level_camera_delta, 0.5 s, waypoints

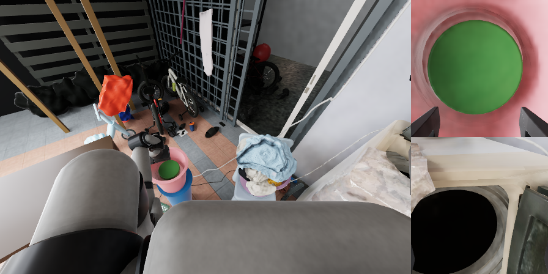R 757 257 388, 27 94 22, 73 -35 58, 87. L -216 593 407, 2 95 32, 97 -10 22, 52. Base. Camera 1355, 0 73 69, 100 0 0

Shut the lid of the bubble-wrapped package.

R500499500501501499501 L500500500501500499501 B501476497
